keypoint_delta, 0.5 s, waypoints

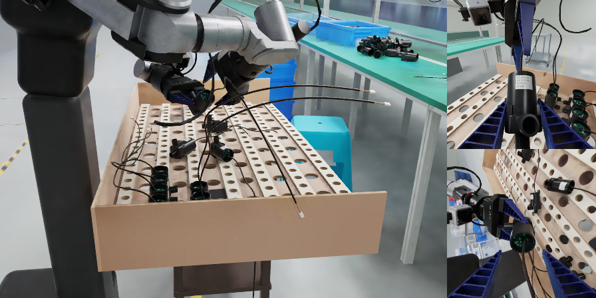R -31 279 1116, -47 58 67, 48 80 -36, 65. L -66 321 1165, 56 8 -82, -82 0 -57, 48. Camera 558, 0 37 93, 100 0 0

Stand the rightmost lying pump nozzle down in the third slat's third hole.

R499501502502504499497495502 L501499499536498524465498475
